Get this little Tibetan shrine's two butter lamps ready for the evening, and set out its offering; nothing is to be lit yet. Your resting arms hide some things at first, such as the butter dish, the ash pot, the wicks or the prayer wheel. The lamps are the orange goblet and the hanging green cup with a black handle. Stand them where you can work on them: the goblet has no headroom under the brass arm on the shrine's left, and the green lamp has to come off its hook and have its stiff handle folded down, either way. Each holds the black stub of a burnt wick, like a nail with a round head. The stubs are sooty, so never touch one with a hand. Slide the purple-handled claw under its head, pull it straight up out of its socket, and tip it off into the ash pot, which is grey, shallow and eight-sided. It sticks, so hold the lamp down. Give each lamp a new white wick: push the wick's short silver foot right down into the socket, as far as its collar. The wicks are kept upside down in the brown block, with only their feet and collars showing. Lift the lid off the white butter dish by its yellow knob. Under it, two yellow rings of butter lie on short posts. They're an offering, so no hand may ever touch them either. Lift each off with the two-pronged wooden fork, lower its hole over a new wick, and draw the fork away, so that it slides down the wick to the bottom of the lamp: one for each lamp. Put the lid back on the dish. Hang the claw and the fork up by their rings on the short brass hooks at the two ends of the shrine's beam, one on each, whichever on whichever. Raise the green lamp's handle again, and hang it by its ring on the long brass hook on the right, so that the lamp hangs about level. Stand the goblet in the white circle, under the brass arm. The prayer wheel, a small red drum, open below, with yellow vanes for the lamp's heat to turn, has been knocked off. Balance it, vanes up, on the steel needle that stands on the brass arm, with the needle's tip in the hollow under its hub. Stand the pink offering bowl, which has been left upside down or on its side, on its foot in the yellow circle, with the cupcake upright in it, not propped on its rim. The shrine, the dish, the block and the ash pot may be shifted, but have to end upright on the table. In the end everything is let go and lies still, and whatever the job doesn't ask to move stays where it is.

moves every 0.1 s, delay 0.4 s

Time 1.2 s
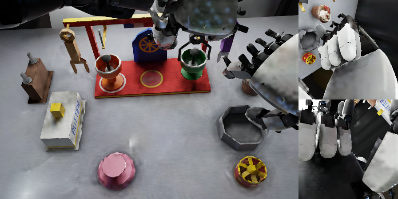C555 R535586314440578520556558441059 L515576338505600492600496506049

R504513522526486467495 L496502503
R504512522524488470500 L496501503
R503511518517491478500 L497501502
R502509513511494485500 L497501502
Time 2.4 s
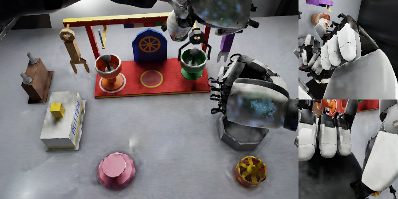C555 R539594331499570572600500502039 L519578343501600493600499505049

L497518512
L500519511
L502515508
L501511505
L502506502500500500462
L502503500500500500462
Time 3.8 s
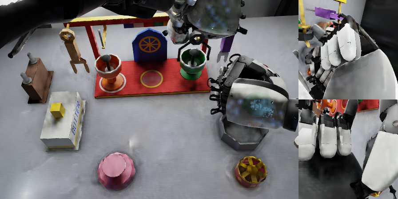C555 R539594331498570572600500502039 L518586349501600493600500505027

L502494484
L502494477
L502494472
L494495470500505500490
L485496470500508499490
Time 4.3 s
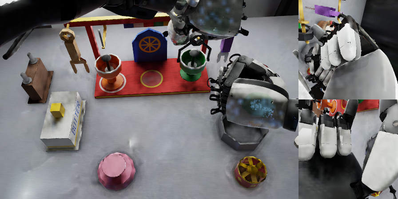C555 R539594331498570572600500502039 L518584346500600495600500507027

L472497459499516499490
L465498449499523500490
L474502447498523500490
L487506451498521500490
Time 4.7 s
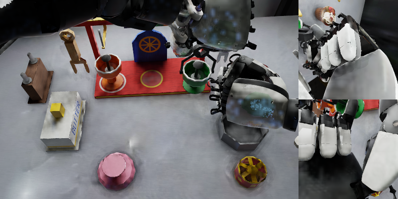C555 R539594331498570572600500502039 L518583336500600493600500501027

R499499516 L507512462499518500490
R499499532 L521517469498516499490
R499499545 L520520483499510499490
R498500548502499500500 L514522490498505500490
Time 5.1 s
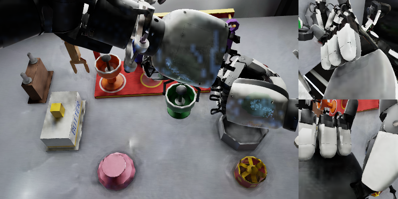C555 R539594331498570572600500502039 L508583319499600494596499474027

R496501533 L505518497
R496500517 L502513499
R496500505 L499509500
R497501501 L498507501500500501490
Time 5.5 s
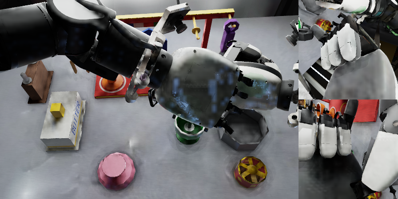C555 R539595344498571570600500502039 L514590309498600493590498456027

L499504500
L500503500
L500503500
L499503500
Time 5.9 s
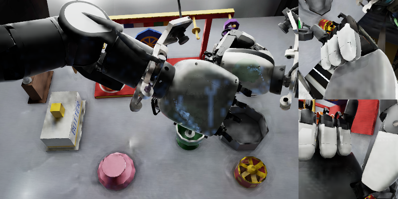C555 R538595349497570571600500504039 L514593309498600492590498456027

L499503499
L499503499
L499503499
L499502499
L499502500
L500502500
R500504510 L497504496508500498490
R499507519 L494506492515500495490
R499507521 L489508485517499493490
R497506517500500499500 L486509483518498492490
R496503509500500500463 L485510483519498492490
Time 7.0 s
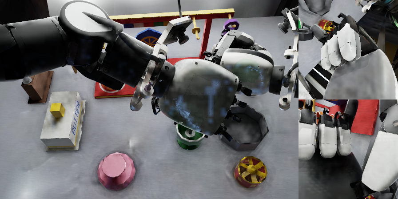C555 R538595350497570571600501504039 L515593310500600498589499455027

R496501504501500500463 L485512483518497492490
R498500501500500500480 L486513483514498494490
R498500500500500500487 L488514483511499496490
R498500500500499500487 L490515485508498496490
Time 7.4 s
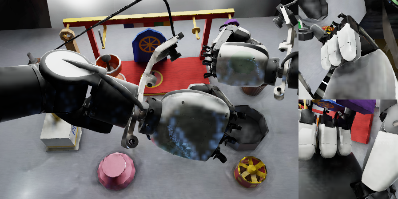C555 R539598356498571571600500503032 L514594307514596524589499454027

R498500500500499500487 L490517486507499496490
L492518488507499496490
L493519490507499495490
L494521491507498495490
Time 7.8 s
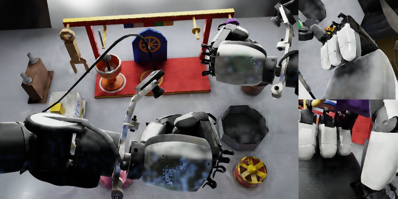C555 R538598356498570571600500503017 L511596302525584548589500454027

L495522492507498496490
L496523494507499496490
L497524497507499496490
L498522500506498496490
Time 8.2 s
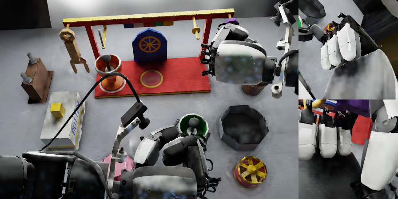C555 R538598357498570571600499503017 L509599298532572561589500454027

L499521501506498496490
L499514502503498498490
L499509503
L500504504
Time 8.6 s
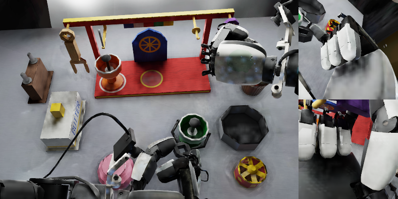C555 R538598357498570571600499503017 L508606295538559572589500454027

L500502504
L499501504
L499501504
L499500504
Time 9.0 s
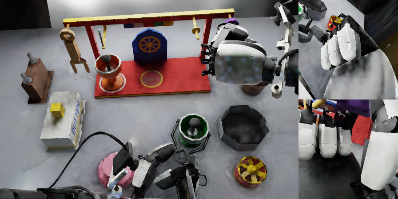C555 R538598357498570571600499503017 L508609295538555574589500454027

L499500503
L499500503
hold
hold
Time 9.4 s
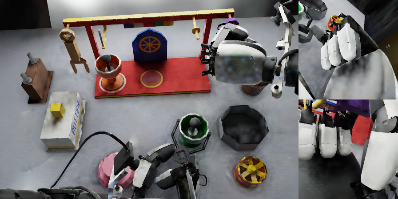C555 R538598357498570571600499503017 L508609295538556574589499455027

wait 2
R501496498
R501493497
R501491493
R502491491
R503492486
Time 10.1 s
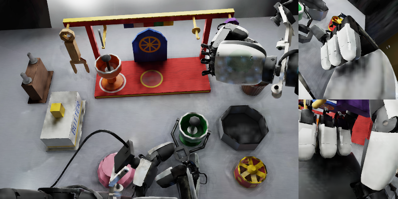C555 R538598357498570571600499503017 L508609296538556574589499455027

R503492483
R502492478499501502490
R503493475498502503490
R506496474491508509490
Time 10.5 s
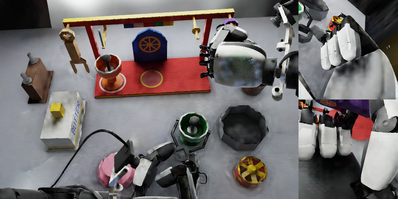C555 R537596353498571570600500503017 L508609296537556574589499455027

R510498475484513515490
R511498475480518519490
R510499474479520521490
R510501474478521521490
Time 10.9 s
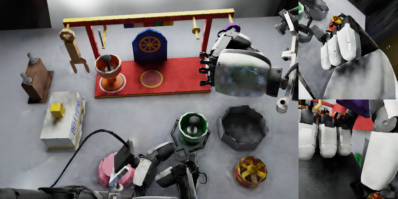C555 R535593345495572569600505502017 L508609296537556574589499455027

R510502475477521520490
R510501477478522520490
R510501478478523519490
R508503478478523519490
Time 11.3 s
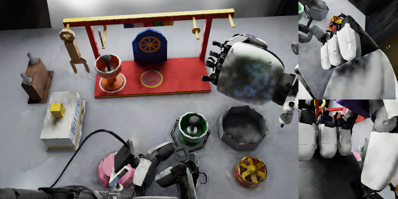C555 R538594335488586549592528474017 L508609296537556574589499455027

R507504478478523519490
R505505478478523519490
R504506478478523519490
R501508479477524518490
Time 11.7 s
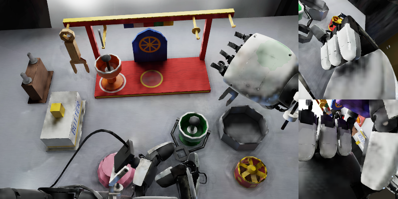C555 R541596325471593523565537434017 L508609296537556574589499455027

R498510479477523518490
R492512482479520517490
R489513486481518515490
R487509493488512510490
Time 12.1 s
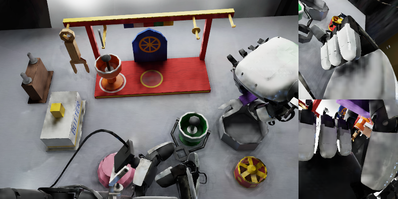C555 R542600316452587507530524408017 L508609296537556574589499455027

R483506496493506506490
R489502499497502503490
R495500500
hold
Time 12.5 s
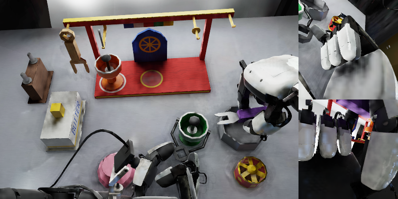C555 R539604311437578501505505400017 L508610296537556574589499455027

R503499502
R503499502
R503499502
R502500501
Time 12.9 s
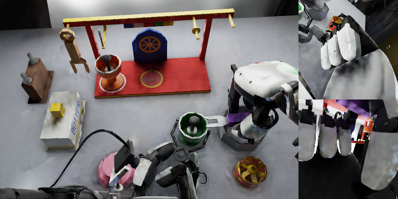C555 R535605310434575499502500400017 L508610296537556574590499455027

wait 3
R495500499501502496490
R490501499502503492490
R480499498501503496490
R470499495
R473500496
R479500498
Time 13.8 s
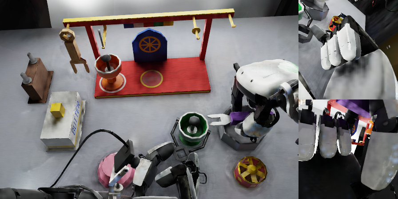C555 R537605311439579502499502400017 L508610296537556574590499455027

R485500499
R487500499
R493498500
R496496500
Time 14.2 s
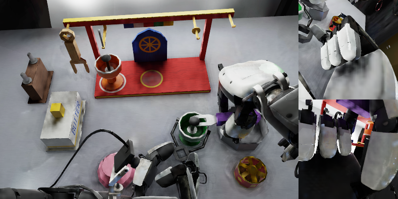C555 R529605310440580503498502400017 L508610296537556574590499455027

R499491500
R499487501
R499478500
R499470501
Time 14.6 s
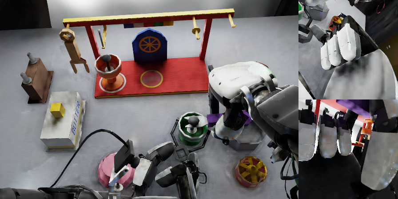C555 R526605310440580502498502400017 L508610296537556574590499455027

R499467502
R499470502
R499482501
R499492501
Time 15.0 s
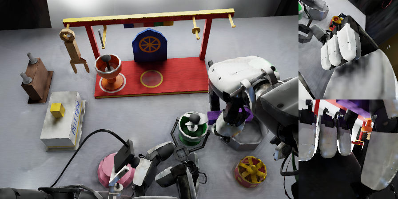C555 R525600309441580501499501400017 L508610296537556574590499455027

R500498500
hold
hold
hold
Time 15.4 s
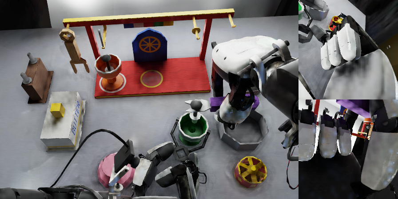C555 R525592310440580503498502400017 L508610296537556574590499455027

hold
R507498501503500502490 L500500499500500500523
R515498503505500505490 L500500499500500500523
R539499505507497506490 L500499499500500500515
R560501506508494506490 L501498499500500499511
R575507506503491500490 L499491495500500499508
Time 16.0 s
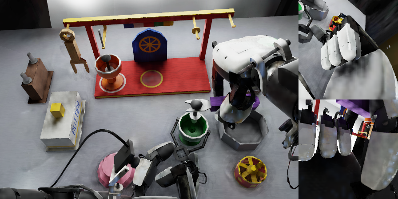C555 R525591310439579503498502400017 L508610296537556574590499456027

R581513507499490493490 L497485490500500499506
R567515507496493491490 L494479488500500500505
R552515506496495490490 L491476488499500500505
R534516505496497492490 L485476497499497501505
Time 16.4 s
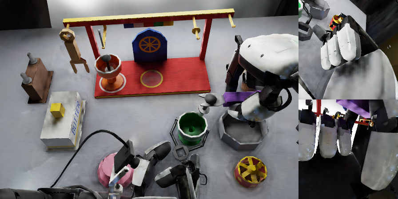C555 R536589311425566502507511401017 L508610296536557574590499456039

R522519503497498494490 L480477507499494501505
R510524501499499495490 L470477526498488502513
R503529499500499495490 L462476540497483503513
R495525498500500493490 L458478551497479504521
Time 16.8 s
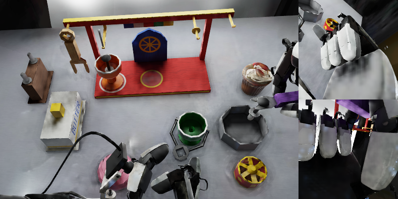C555 R557594313431572493515505401017 L505602292536557574590498457039

R493521497501500490490 L459482555497479504518
R487509496501500488490 L462488556497479504524
R483502495502500486490 L463492558497479504519
R480495495501501489490 L466499558497480504517
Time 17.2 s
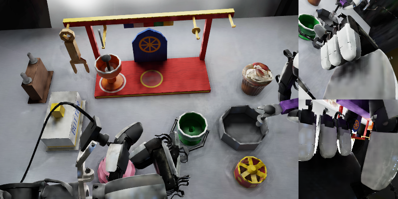C555 R561603314440580492516503401017 L492595305517563576598500478049

R481493495501501490490 L469503557498482504512
R486493497501501492490 L479508544499488502509
R489494499501501495490 L489511531500494501506
R493497499 L497508516501498501505
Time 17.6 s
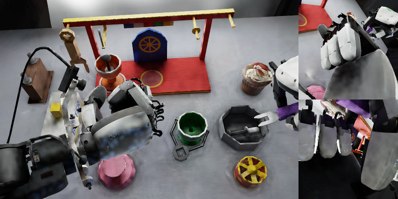C555 R560605313458591495517503402017 L479593324495568573600503504065

R496499500 L500503506501500501505
R498501500 L502500501500500500505
hold
hold
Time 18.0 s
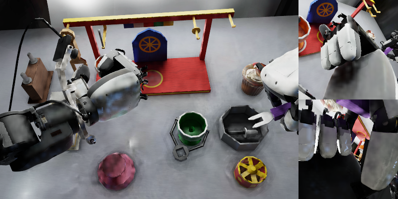C555 R557603313470595497517503401017 L471597340481570569598507519071

hold
hold
hold
hold
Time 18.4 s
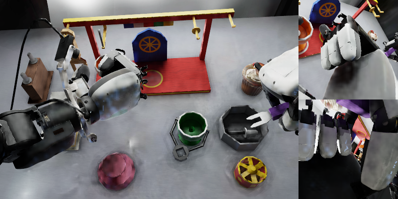C555 R556603312470595497517503402017 L471597340481569570598507519072

hold
L499506505
L497511511
L496514515
L495514515
L496511511
L497508508
L498505505501501500464
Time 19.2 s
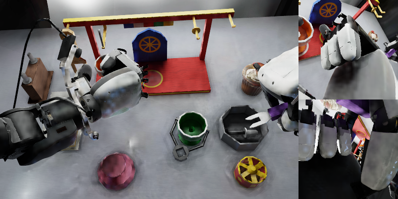C555 R556603312470595497517503402017 L471599343482570570598506519072

L498503502501501500464
L498501501500500500474
L499501500500500500484
L499501500500500500484
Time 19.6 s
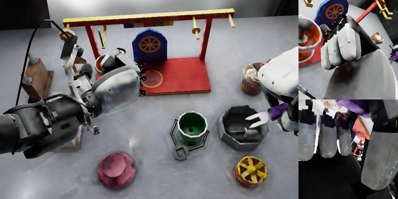C555 R556603312470595497517503402017 L470602347482569570598506519066

L499501500500500500484
L499498496
L500495492
L501495483
L500495476
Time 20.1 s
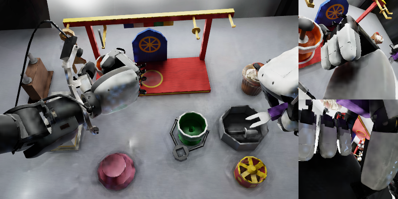C555 R556603312470595497517503402017 L470602347483569571598506518058

L501496471
L503496468499502500490
L511495471499512500490
L517493476500521499490
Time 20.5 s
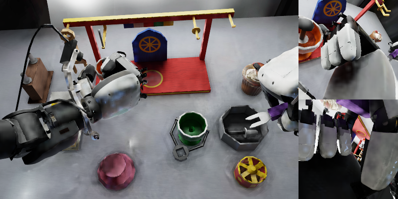C555 R556603312470595497517503402017 L471602342482569570598506519058

L519492486501527499490
L520491493502531499490
L520495500503530499490
L522499504503529498490
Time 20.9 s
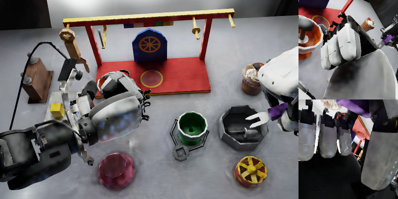C555 R556603312470595497517503402017 L475602331491571570600507506058

L521505504502523498490
L518507503502517498490
L511504503501508498490
L505501503
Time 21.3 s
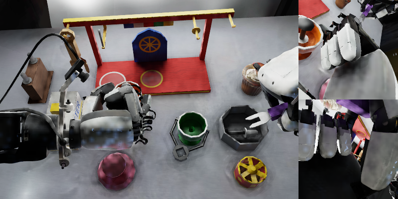C555 R556603312470595497517503402017 L484602325525571566591507458058

L502498502
L501497501
L501497501
L501497500
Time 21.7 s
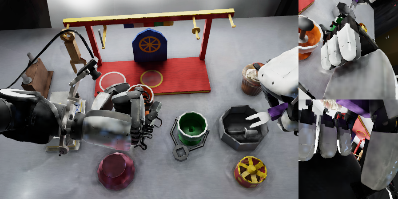C555 R556603312470595497517503402017 L489605325535570562583507445058

L500498500
hold
hold
hold
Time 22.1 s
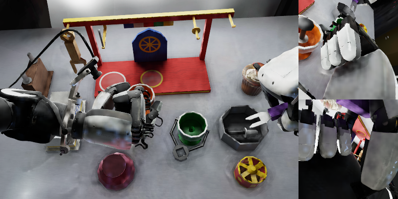C555 R556603312470595497517503402017 L489604326535570562584506445058

hold
R504490500 L501502501
R509480501 L502505501
R502479502501501502490 L501507502
R497482504501503503490 L501508501
R475485507500503506490 L500506500
R454484510499504509490 L500504500
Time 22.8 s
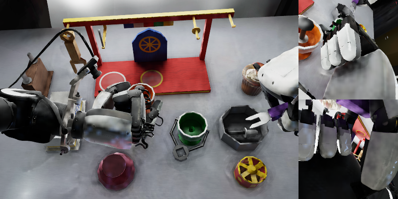C555 R556601312470595495519501402017 L489604326536569562584506445058

R436489514499505513490
R425495516499505516490
R424504517499504515490
R426510518499504513490
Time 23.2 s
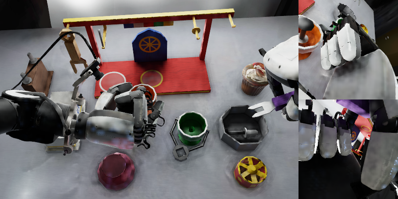C555 R553595314466594498512502401017 L490606326536569563583506445058

R436517515499503510490
R444521512499502508490
R461518507499501505490
R474514502
